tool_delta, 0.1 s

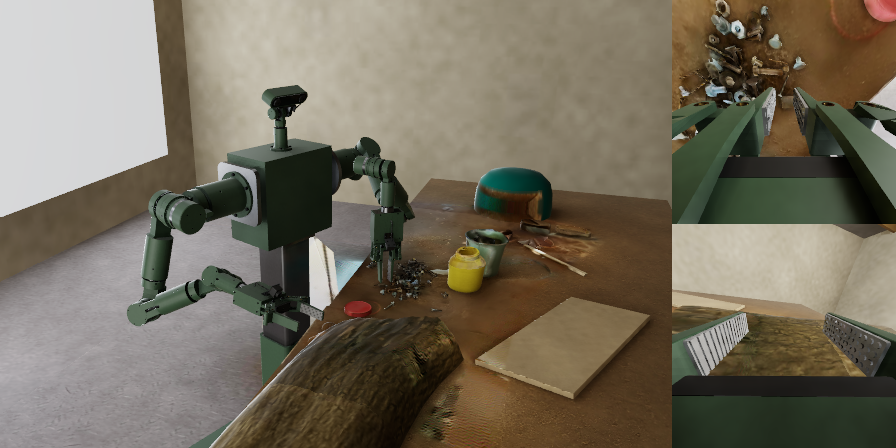R -58 710 1270, 80 7 -60, -58 -14 -80, 85. L 153 801 1720, 0 100 -1, -97 0 -23, 22. Base. Camera 841, 0 34 94, 100 0 0

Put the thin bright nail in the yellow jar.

R500500500 L509500505501499503501 B500500500
